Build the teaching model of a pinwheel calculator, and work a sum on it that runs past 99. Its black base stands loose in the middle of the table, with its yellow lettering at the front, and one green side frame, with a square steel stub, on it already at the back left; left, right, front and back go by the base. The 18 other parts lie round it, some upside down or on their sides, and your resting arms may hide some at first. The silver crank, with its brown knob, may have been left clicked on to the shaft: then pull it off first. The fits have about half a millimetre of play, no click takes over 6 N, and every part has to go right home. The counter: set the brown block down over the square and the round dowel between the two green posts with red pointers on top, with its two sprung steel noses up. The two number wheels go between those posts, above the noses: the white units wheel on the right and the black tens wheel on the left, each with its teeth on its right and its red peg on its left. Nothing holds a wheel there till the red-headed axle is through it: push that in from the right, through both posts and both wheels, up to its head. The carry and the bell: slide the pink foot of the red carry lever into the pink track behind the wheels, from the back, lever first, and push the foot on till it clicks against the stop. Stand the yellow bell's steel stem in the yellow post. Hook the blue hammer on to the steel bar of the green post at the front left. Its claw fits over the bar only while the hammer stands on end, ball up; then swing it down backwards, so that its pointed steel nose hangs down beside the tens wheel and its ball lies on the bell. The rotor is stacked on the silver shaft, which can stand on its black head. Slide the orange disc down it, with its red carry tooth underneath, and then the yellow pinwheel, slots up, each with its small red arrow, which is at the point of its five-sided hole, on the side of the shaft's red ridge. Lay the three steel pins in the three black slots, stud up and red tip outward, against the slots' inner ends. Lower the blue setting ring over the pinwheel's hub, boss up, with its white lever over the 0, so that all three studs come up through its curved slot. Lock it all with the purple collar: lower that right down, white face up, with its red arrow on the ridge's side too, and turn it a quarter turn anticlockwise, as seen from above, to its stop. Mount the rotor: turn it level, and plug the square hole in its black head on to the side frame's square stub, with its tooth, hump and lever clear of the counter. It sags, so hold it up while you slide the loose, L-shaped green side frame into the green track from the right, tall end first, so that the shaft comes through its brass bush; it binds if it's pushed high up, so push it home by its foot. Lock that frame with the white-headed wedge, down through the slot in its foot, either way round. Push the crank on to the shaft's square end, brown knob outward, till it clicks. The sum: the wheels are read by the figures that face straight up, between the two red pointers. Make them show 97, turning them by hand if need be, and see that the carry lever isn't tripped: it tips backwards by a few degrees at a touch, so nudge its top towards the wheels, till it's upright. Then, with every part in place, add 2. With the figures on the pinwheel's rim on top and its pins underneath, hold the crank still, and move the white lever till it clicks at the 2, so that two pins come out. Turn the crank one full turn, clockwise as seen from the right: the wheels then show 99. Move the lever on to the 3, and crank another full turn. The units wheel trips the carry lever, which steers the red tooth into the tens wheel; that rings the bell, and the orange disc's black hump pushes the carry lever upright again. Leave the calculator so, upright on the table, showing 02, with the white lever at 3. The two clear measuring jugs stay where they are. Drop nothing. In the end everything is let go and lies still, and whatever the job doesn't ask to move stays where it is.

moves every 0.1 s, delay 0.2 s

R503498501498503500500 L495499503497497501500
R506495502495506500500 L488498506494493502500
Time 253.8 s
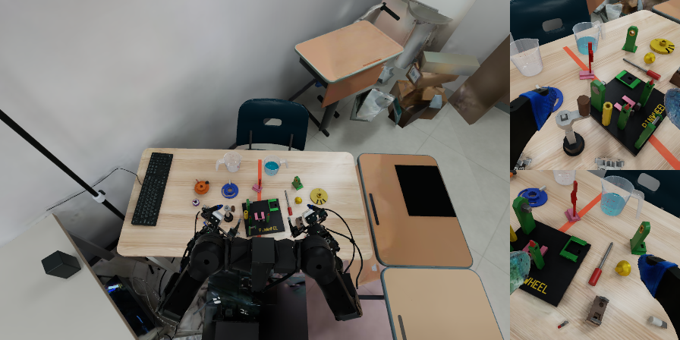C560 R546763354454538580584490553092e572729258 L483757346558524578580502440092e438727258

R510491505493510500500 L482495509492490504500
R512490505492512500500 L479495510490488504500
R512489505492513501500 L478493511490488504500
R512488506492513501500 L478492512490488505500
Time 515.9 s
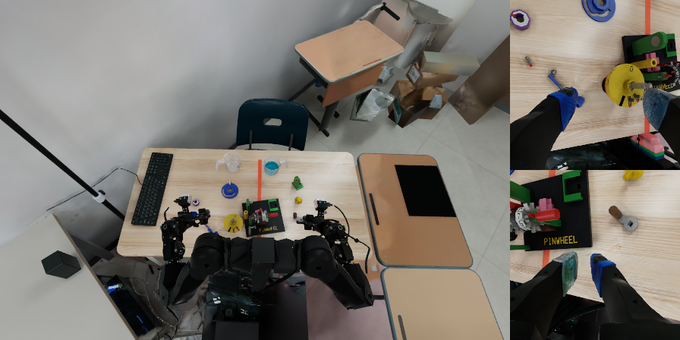C560 R555768347467579551593535506010e581726266 L453762351535574557592460496056e437735268

R515498501501505503500
R512498501501504503500
R511498500501503502500
R509498499501503502500
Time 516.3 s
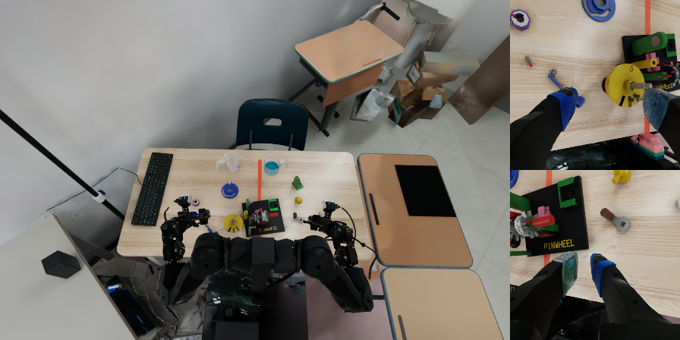C560 R560767347466577554592540501010e580725263 L453762351535574557592460496056e437735268

R509499500500503502500
R508499500500503502500
R509498500
R505499499e493506499
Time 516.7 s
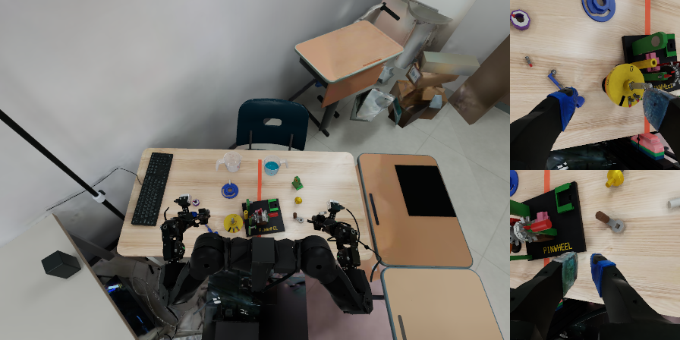C560 R564766347466576556591542498010e579725262 L453762351535574557592460496056e437735268

R502500499e493507499
hold
R502499501
hold
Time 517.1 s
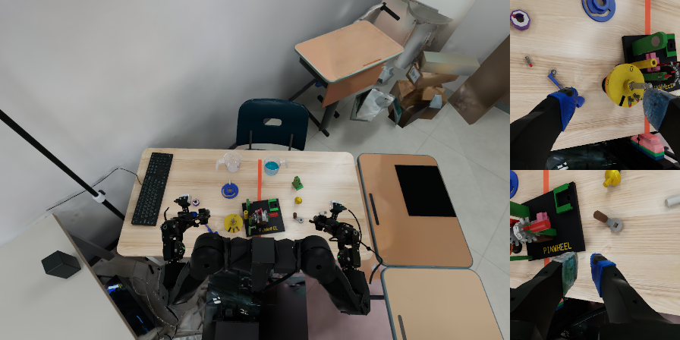C560 R565766347466575556590543496010e578727261 L453762351535574557592460496056e437735268

hold
hold
hold
hold
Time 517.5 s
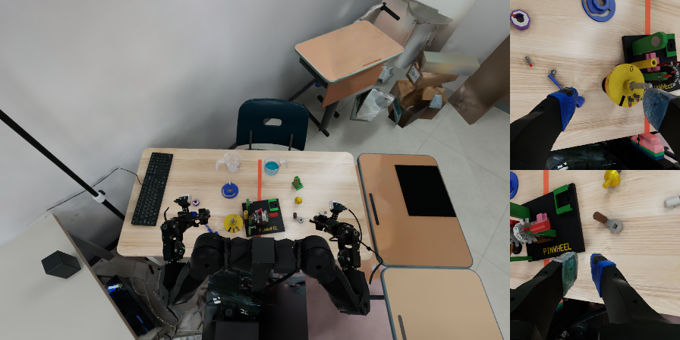C560 R565765347466575557590543496010e578727262 L453762351535574557592460496056e437735268

L496509502500497503469
L493518503500493506469
L492528504499490507482
L490533506499488508500
L495524504499492505500
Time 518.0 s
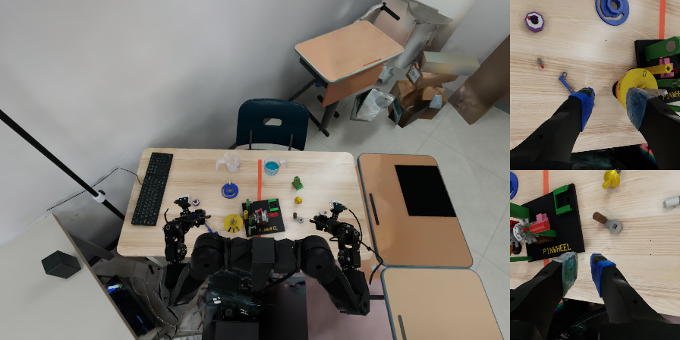C560 R566765347466575557590543496010e578727262 L450767352525576560594467502027e439736268

L496523504499492505500
L490529507500489509500
L495523504499492505500
L496524504499492505500
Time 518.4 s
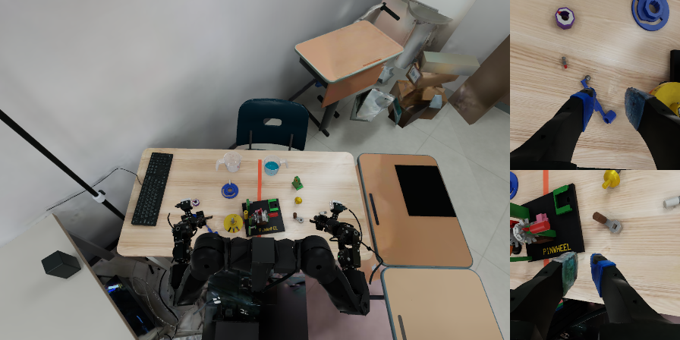C560 R566765347466575557590543496010e578727262 L447776354510578561596477514025e442738268

L489527507500489509500
L496524504499492505500
L497520504500494504500
L493519505500493506500
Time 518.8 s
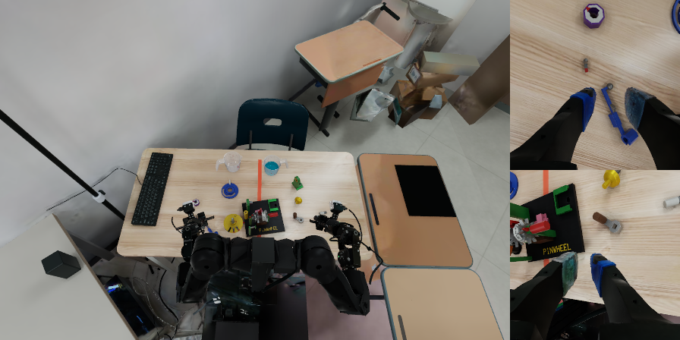C560 R566765347466575557590543496010e578727262 L442789357491579561595488529025e448742270

L495519503499493504500
L497514504500495503500
L497511503500496503500
L498509502500497503500
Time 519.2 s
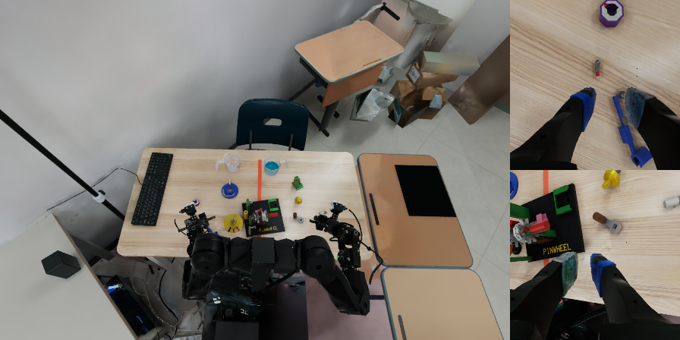C560 R566765347466575557590543496010e578727262 L440796359480578559592495538025e451745273

L498508502500497502500
L498508502500498502500
L498507502500498502500
L498507502500497502500
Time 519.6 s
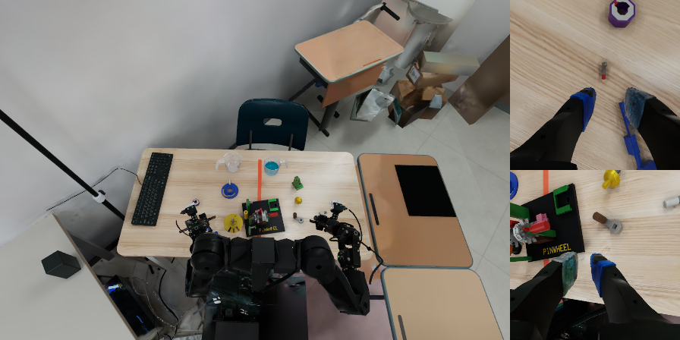C560 R566765347466575557590543496010e578727262 L438800360474577558591498542025e453746275

L499506502500498502500
L500504502
hold
hold
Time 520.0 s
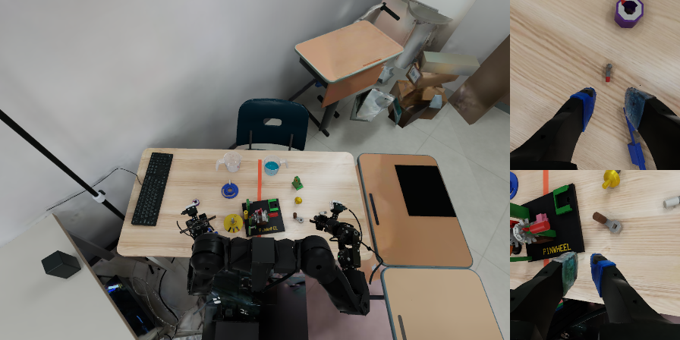C560 R566765347467575557590543496010e578727262 L437802360471576557590501545025e454747276

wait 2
L500502502
L499505503
L499506504
L499506505
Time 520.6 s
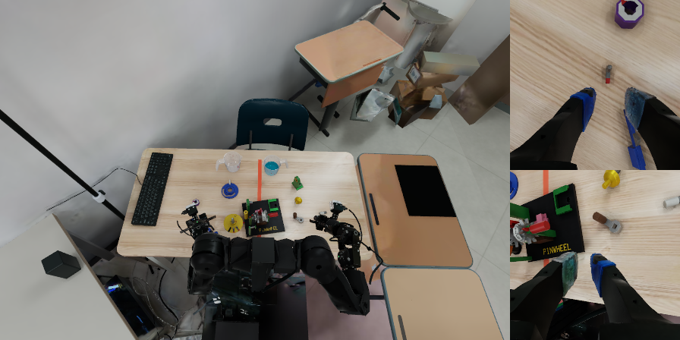C560 R566765347467575557590543496010e578727262 L437803361470576557589501545025e454747277

L499506506
L499505505500501500500
L499505504
L499506504
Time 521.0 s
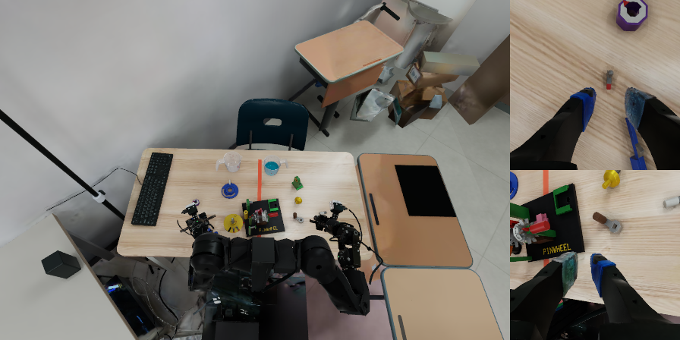C560 R566765347467575557590543496010e578727262 L436806363470576557589501545025e454748279

L498506505
L498506505
L498505505
L499505504
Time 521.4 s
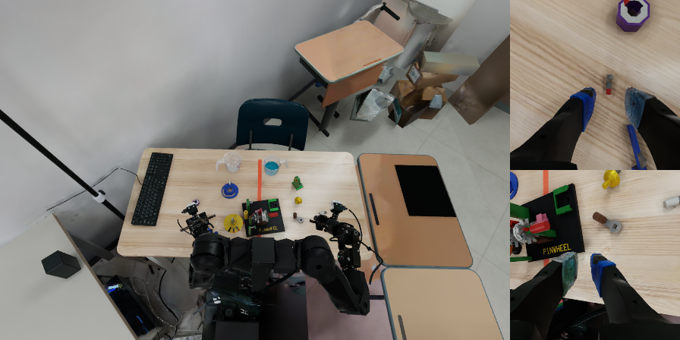C560 R566765347467575557590543496010e578727262 L436808364470576557590502544025e454748282

L499505504
L498505505
L498505505
L498505504
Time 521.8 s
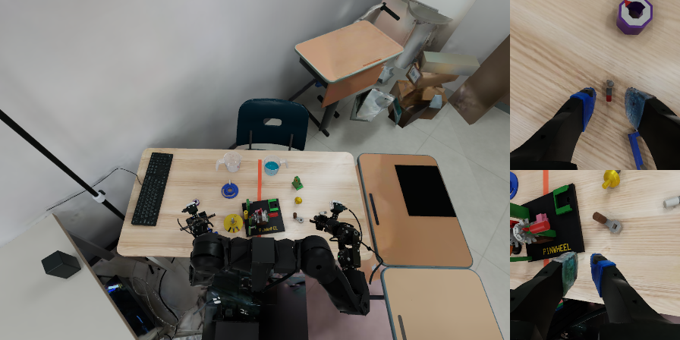C560 R566765347467575557590543496010e578727262 L435810366470576557590502544025e454749284

L499503502
hold
hold
hold
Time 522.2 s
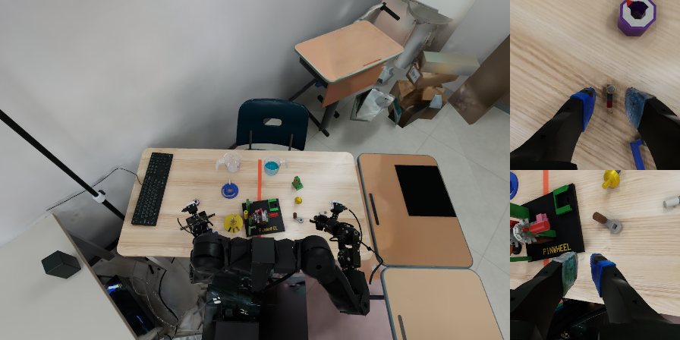C560 R566765347467575557590543496010e578727262 L435812367470576557590502544025e454749286

L500500501500501500475
L500499501500501500475
L500499501501500500489
L500500500501500500495
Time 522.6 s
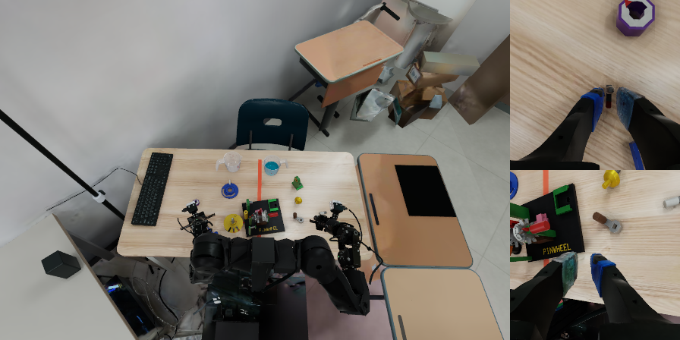C560 R566765347467575557590543496010e578727262 L435812367471576557590502544009e454749286

L500500500500500500495
L500500499499500500495
hold
hold
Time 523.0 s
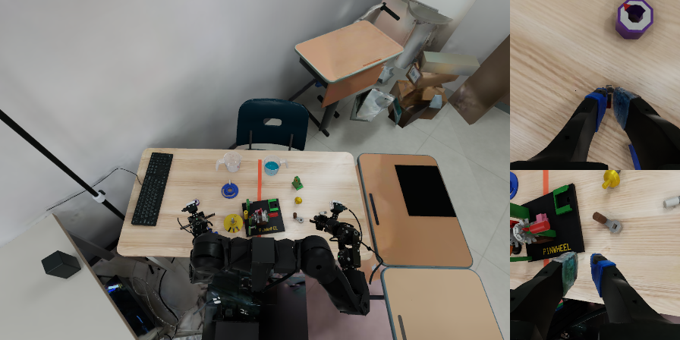C560 R566765347467575557590543496010e578727262 L435811367471576558590501544006e454749286

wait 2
L503488498500502500495
L506476497500504500495
L516472491501511501495
L527475485501516501495
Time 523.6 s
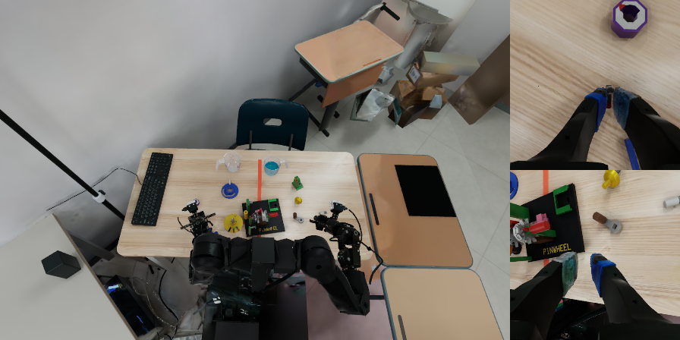C560 R566765347467575557590543496010e578727262 L436809367472577558591501542006e453748284

L532482481499518500495
L531484482499519500495
L519489488500512501495
L520489487500512501495
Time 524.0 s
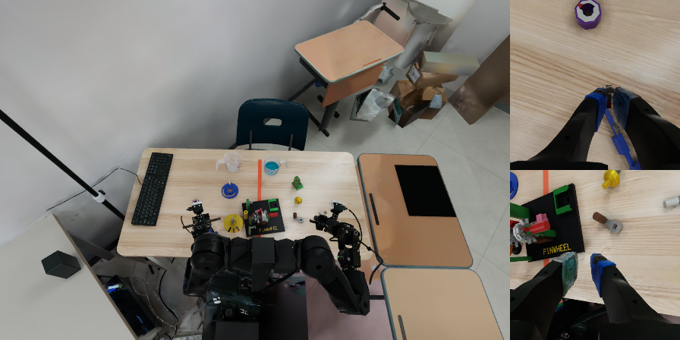C560 R566765347467575557590543496010e578727262 L447799361485576563597501522006e450745274

L526486485499516500495
L520490488499512500495
L520490488500512500495
L526487485500515500495
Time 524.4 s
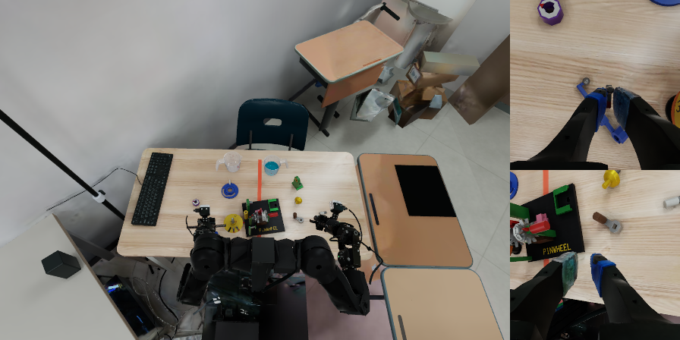C560 R566765347467575557590543496010e578727262 L455795355496576565600501505006e448741269

L520490488499512501495
L520489488499512500495
L526486486500516500495
L521490488500512500495
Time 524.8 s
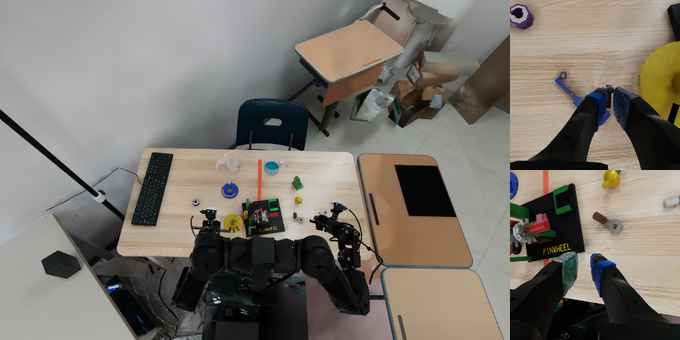C560 R566765347467575557590543496010e578727262 L464790349508576564599501487006e445737264

L519493489499511500495
L521493489500512501495
L521492489500512501495
L516501493499509500495
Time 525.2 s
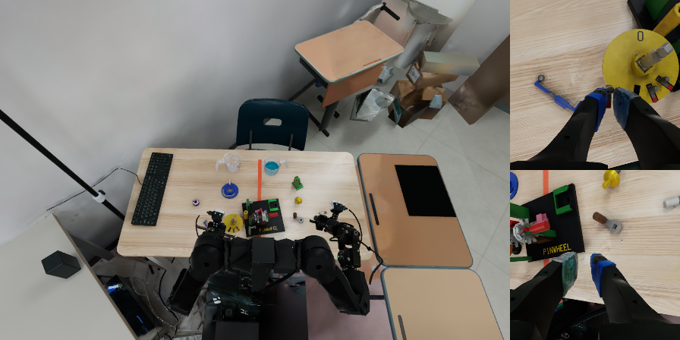C560 R566765347467575557590543496010e578727262 L472786344519576562595501470006e442734262

L510508498500506500495
L507511500500503500495
L505509501500502500495
L504507502
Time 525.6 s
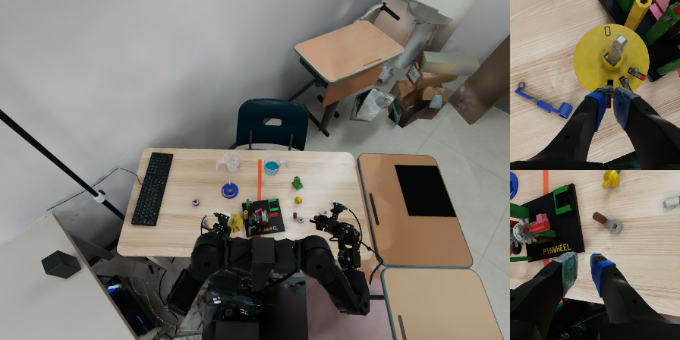C560 R566765347467575557590543496010e578727262 L478787340526576559591501459006e441733263

L502507503
L502507503
L501508503
L501506503
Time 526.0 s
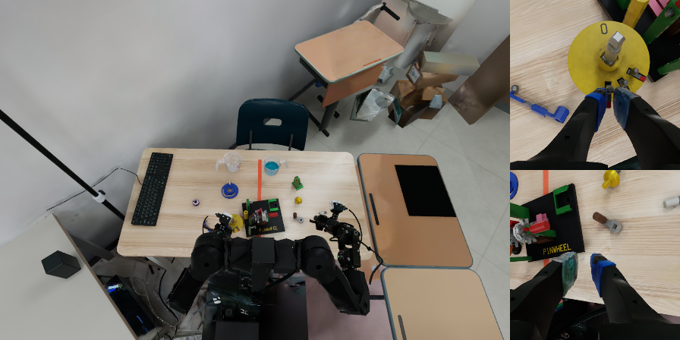C560 R566765347467575557590543496010e578727262 L479790341526577559591501458006e441735264

L500503502
hold
hold
hold
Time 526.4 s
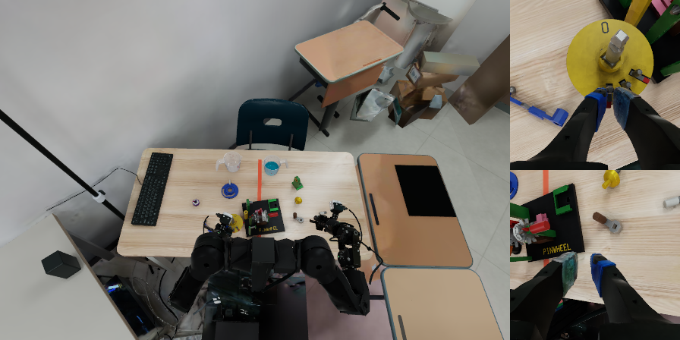C560 R566765347467575557590543496010e578727262 L479792341526577559591501458006e442736265

L501501501499501501495
L502502500498501502495
L502501500
hold
L500501501
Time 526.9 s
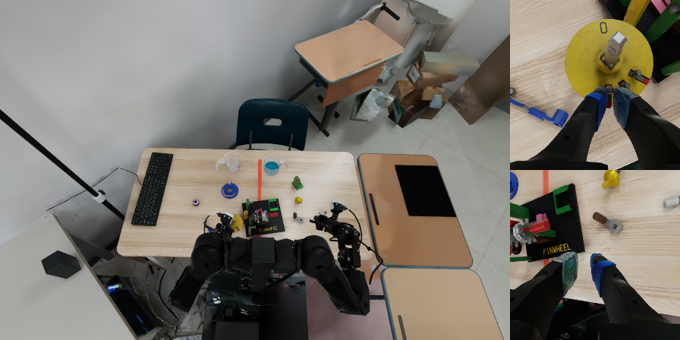C560 R566765347467575557590543496010e578727262 L480792342526578557590501457006e442736265

L500503501
L499504500
L499504500
L500504500
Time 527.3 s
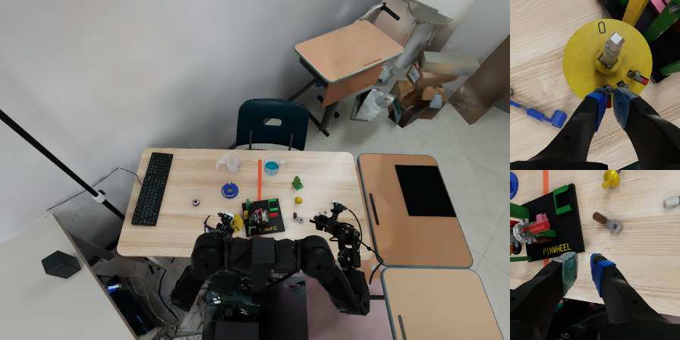C560 R566765347467575557590543496010e578727262 L480793342526578557590501457006e442737266

L500504500
L500504500
L500503501
L500502500
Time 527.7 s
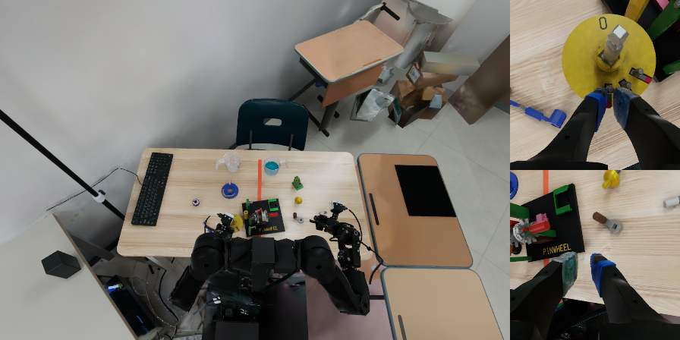C560 R566765347467575557590543496010e578727262 L480794342526578557590501457006e443737266

hold
hold
hold
L501501501
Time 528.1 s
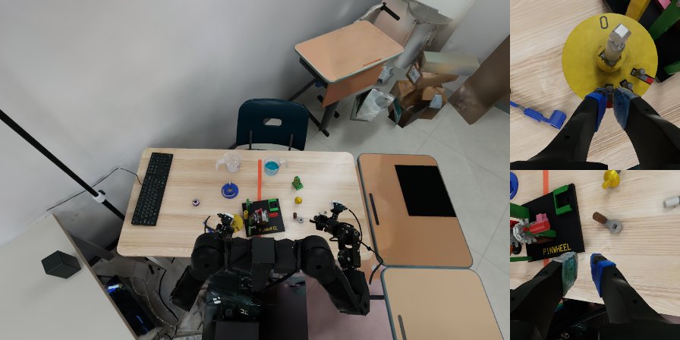C560 R566765347467575557590543496010e578727262 L480795342526578557590501457006e443737266

L501500502
L501500502
L501499502
hold
hold
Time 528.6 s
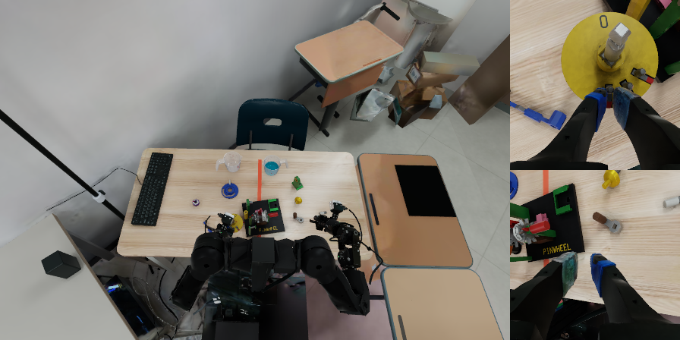C560 R566765347467575557590543496010e578727262 L480795342526578557590502457006e443738266

hold
L500499501500500500514
L500500501500500500506
hold
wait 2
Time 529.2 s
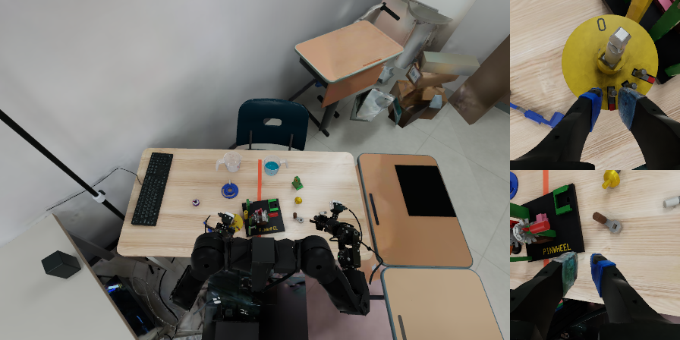C560 R566765347467575557590543496010e578727262 L480795342526578557590502457013e443738267

hold
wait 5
L497489491500500500540
L494478484500500500540
L494462488500499500532
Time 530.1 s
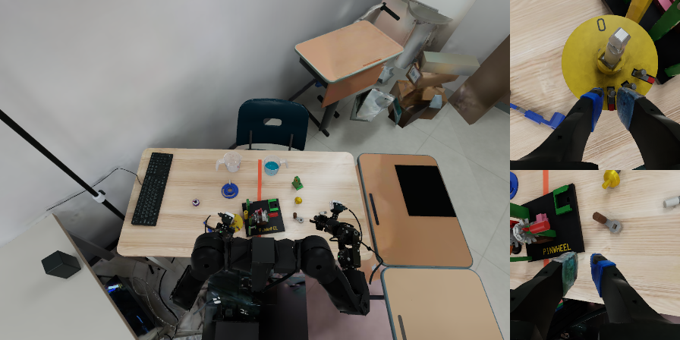C560 R566765347467575557590543496010e578727262 L480794342526578557590502457019e443737266

L494452498500498501513
L497463519502496500500
L497480533503494500500
L497488540503493500500
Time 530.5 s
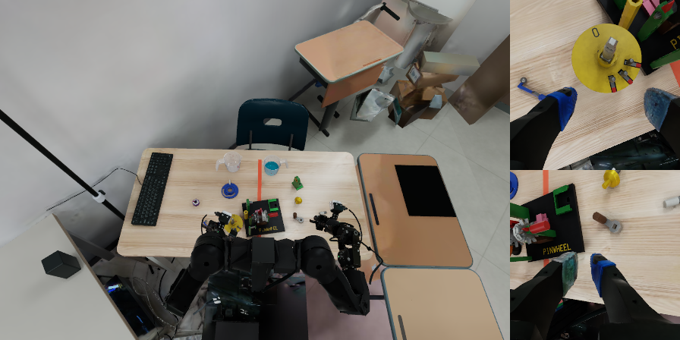C560 R566765347467575557590543496010e578727262 L478781339524579556591501459057e440733263

L500493525502496499500
L500495526502495499500
L498500531501493500500
L498497541503492500500
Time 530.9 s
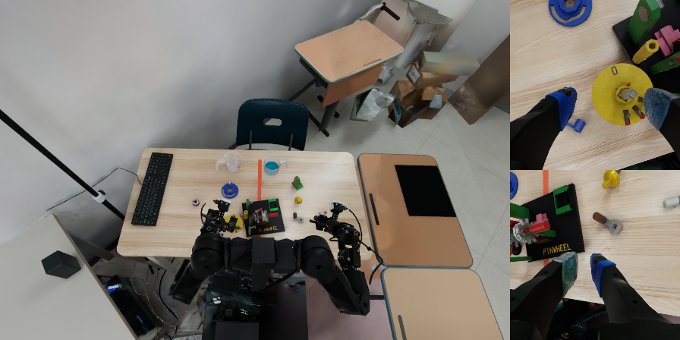C560 R566765347467575557590543496010e578727262 L477777351519578560594502466058e442740272

L498498526501495500500
L499497526501495500500
L498499532501494500500
L498498540502493499500
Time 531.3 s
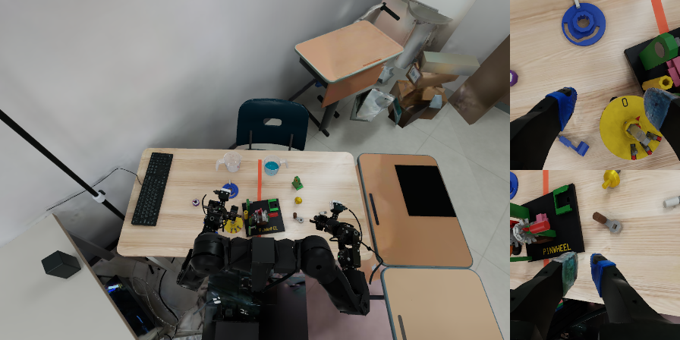C560 R566765347467575557590543496010e578727262 L477776363515577563596502474058e445745281

L497498525501495500500
L498500525501495500500
L498503531501493500500
L498502538501492500500
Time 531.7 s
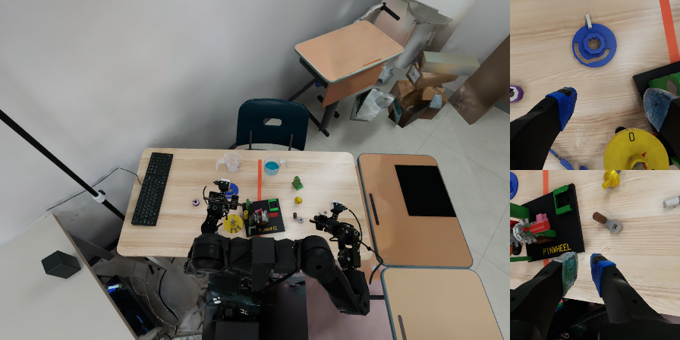C560 R566765347467575557590543496010e578727262 L476777376510576564598502483058e449748293

L499500525501495500500
L499511518501497500500
L498525518501497500500
L498532517499496500500
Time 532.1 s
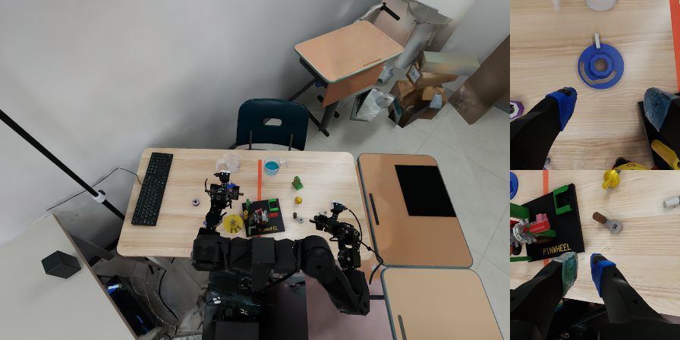C560 R566765347467575557590543496010e578727262 L476778387505575565600502491058e454748302

L498531510
L499529504
L499527499
L500522499
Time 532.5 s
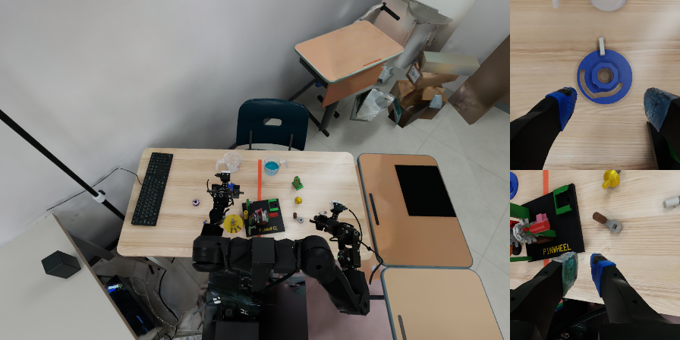C560 R566765347467575557590543496010e578727262 L475788393502575566600501495058e457748306

L500516501
L500509501
L500507501
L501507501
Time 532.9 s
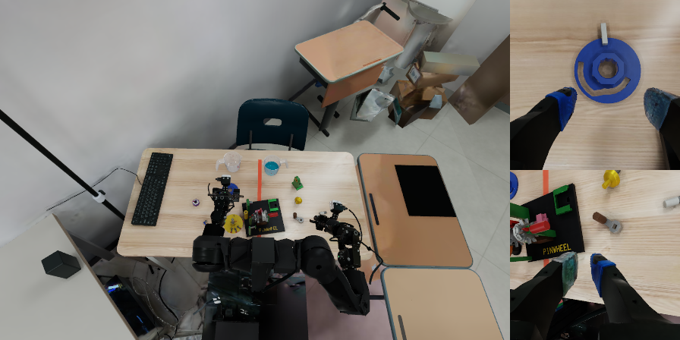C560 R566765347467575557590543496010e578727262 L475798393502576565600502495058e458748306

L501508500
L500507500
L500507501
L500507501
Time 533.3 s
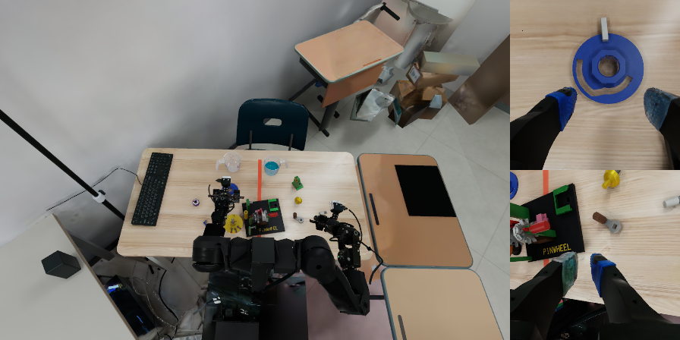C560 R566765347467575557590543496010e578727262 L475801393502576565600502495058e459748307

L501506501
L500503501
Le495499501
Le495499501
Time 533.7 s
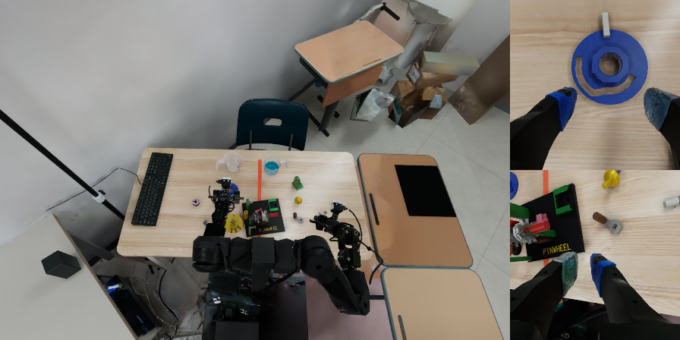C560 R566765347467575557590543496010e578727262 L475804393502576565600502496058e459748308

L499499501
L498498501
L498499501
hold
